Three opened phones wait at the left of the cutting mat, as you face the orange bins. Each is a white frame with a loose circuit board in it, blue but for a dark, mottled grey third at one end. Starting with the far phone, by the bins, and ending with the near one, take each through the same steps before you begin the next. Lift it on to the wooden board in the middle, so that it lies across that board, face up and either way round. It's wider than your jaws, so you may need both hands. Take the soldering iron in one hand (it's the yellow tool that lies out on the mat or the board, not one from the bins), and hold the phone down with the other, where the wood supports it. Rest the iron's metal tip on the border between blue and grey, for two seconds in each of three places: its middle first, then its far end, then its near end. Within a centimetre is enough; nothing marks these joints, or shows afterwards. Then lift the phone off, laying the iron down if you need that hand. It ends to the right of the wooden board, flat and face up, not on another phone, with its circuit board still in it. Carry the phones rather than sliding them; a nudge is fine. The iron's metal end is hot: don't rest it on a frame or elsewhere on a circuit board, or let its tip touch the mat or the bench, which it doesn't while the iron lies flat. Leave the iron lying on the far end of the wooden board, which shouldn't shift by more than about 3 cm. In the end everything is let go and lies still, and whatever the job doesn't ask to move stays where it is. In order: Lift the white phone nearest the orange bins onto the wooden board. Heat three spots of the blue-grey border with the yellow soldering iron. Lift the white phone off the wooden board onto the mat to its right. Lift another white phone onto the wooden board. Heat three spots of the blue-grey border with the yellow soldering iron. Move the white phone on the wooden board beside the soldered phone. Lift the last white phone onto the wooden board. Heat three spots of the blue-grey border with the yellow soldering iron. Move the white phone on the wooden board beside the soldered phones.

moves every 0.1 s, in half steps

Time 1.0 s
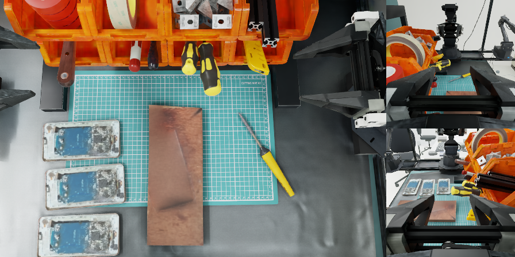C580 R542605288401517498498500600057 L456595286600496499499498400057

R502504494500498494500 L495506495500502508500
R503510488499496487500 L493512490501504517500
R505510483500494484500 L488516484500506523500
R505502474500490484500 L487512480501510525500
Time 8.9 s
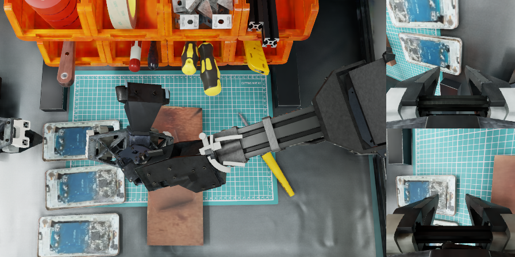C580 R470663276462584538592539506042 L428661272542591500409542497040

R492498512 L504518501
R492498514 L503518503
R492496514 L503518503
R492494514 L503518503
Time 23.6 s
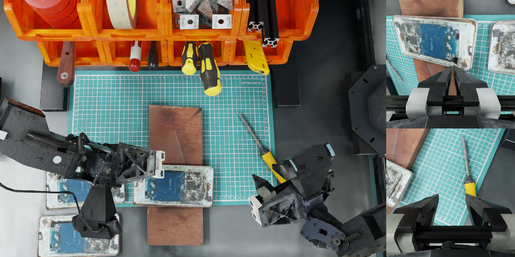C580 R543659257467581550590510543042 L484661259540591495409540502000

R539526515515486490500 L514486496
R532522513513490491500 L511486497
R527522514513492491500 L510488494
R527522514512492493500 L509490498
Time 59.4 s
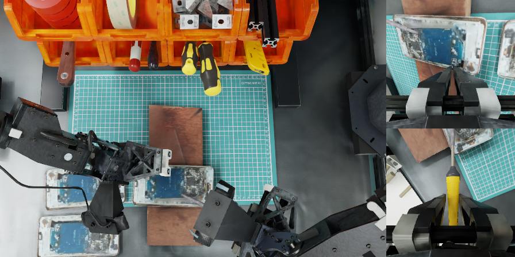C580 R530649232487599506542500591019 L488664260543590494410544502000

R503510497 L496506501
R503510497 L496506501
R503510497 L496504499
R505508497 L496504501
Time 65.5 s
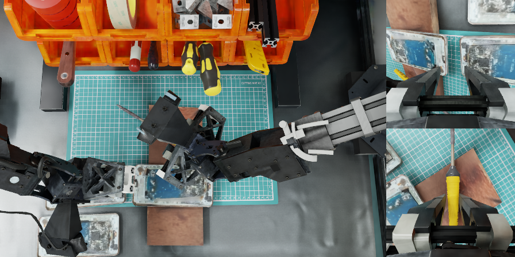C580 R496662273460587527553498585019 L472661253541591495409541502038

R488508520 L499490496
R491508516 L500492494
R494514513 L501494496
R496516513
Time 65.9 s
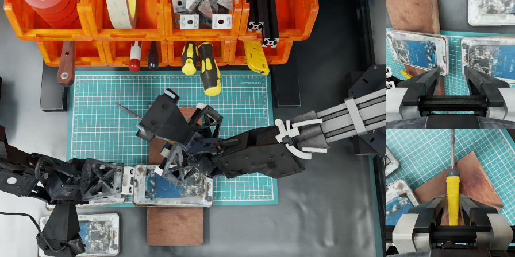C580 R495664274458587527553499585019 L472660252542591494409542503038

R496516515
R496510513
R496506513
R497502512
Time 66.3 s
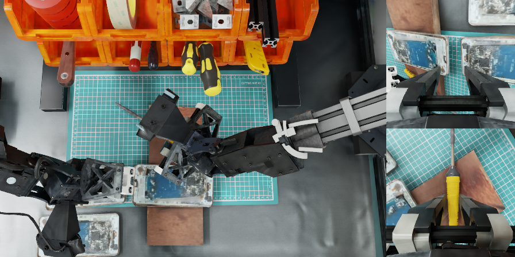C580 R495665275458587527553499585019 L472660252542591494409542503038

R499502512
R497498510
R499500512
R497500510
R498500506
hold
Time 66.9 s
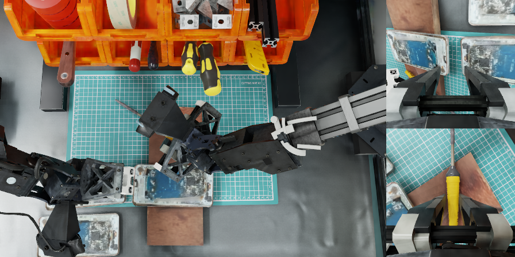C580 R495665276458587528554499584019 L472660252542591494409542503038

hold
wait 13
R500500500500500500521
R500500500500500500521
R498500499500500500516
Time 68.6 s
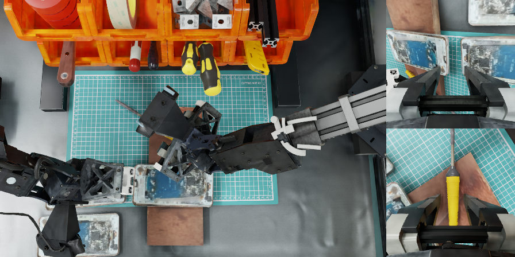C580 R495665276458587528554499584037 L472660252542591494409542503038

hold
hold
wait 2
R505478491
R507454481
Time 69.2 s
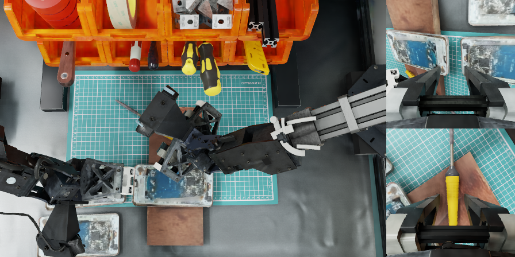C580 R496665276460587528555498584038 L472660252542591494409542503038

R515448469492512500500
R519448453484522500500
R524464453478528498500 L502500499
R523476455477532500500
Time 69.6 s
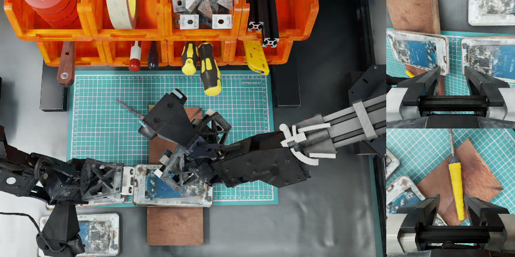C580 R499660270466590526566503575038 L472660252542591494409542503038

R522480458475532501500
R524482459475532501500 L502500499
R524482459476530504500 L504500499
R524482459476530504500 L504500499
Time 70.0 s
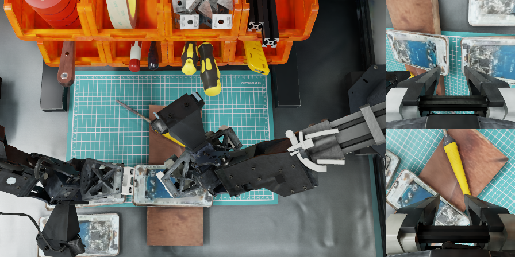C580 R503659264471594520580513558038 L472660252542591494409542502038

R524484457476530506500 L504500499
R528486460476530506500 L504500499
R531490465478528506500 L504500499
R531492465478528506500 L504500501
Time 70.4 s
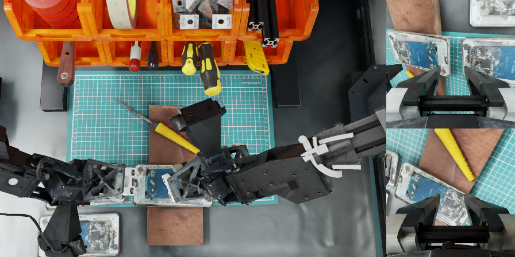C580 R507658257471595513590522538038 L473660252542591494409542503038

R529494469477526508500 L507498498502500499500
R530498475479526509500 L509500496
R530502481480526511500 L513500497
R528502487480524511500 L513500497502498501500
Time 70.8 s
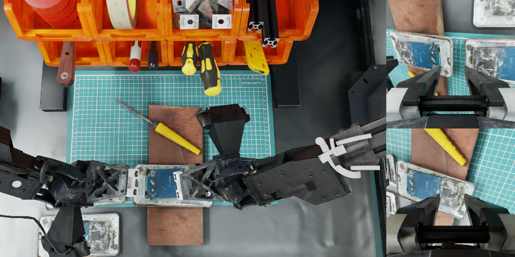C580 R511659253467594506593531517038 L475660252542591495409542503038

R521500491487514509500 L511500499
R519500493490510507500 L509498498
R521502493492512508500 L509500498
R521502491490514507500 L509498498502498499500
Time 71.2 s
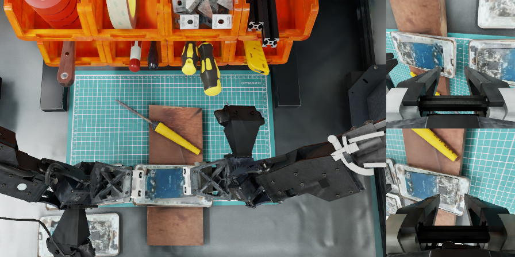C580 R513660253463593503593537505038 L476660251542591496409542503038

R519502493495506505500 L507498498
R518502495495506505500 L507498498
R518502495494508507500 L507498498
R514500496495506505500 L504500499
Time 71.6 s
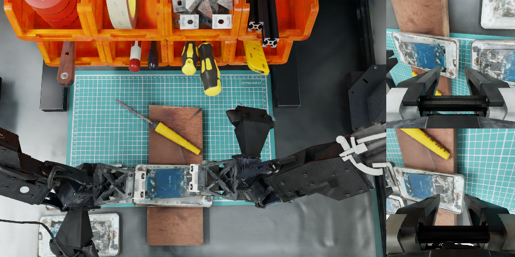C580 R515660252460592502592540497038 L477660251542591497409542503038

R511500497 L504498499
R509498498
R509500498
R509500498
R507498498
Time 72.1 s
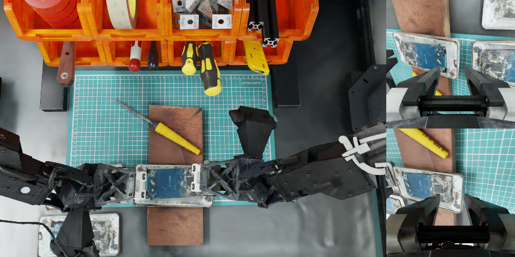C580 R515660252459591501591541497038 L477660251542591497410542503038

R507498498
R504500499
hold
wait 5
R501508496502498501500 L502510499500498500500
